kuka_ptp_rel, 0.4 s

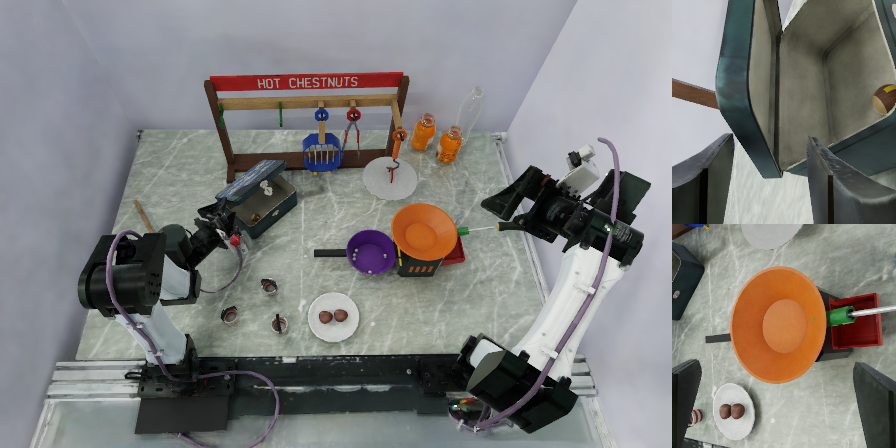R joints -37 61 74 -62 -44 0, 247 -340 308, 80 28 -54, -6 -85 -52, 88. L joints 2 100 16 77 38 65, 378 243 114, 81 -58 -8, -34 -37 -86, 42. Camera -175 17 953, 52 -4 -85, -2 -100 3

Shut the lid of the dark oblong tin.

R: GRIP(88.4)
L: PTP_REL {A1 2.34, A2 -4.96, A3 -1.30, A4 -10.11, A5 2.59, A6 1.54}
L: GRIP(0.0)
